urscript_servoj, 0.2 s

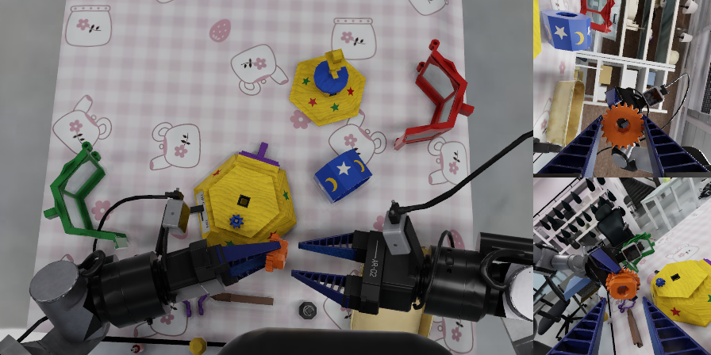R joints 8 -37 11 -117 -111 61 -142, 229 -30 152, 17 98 -12, 80 -21 -57, 48. L joints 5 46 -34 -109 148 40 116, 240 7 150, 34 -94 4, 16 9 98, 51. Camera 162 15 968, 21 1 -98, 3 -100 0
servoj([0.1476, -0.6454, 0.2005, -2.0458, -1.9318, 1.0666, -2.4797]) # right
rq_move(137) # right
servoj([0.0863, 0.8040, -0.6012, -1.9076, 2.5871, 0.6910, 2.0266]) # left
rq_move(130) # left

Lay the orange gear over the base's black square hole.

servoj([0.1456, -0.5881, 0.1884, -2.0504, -1.8776, 1.0969, -2.4514]) # right
rq_move(134) # right
rq_move(229) # left
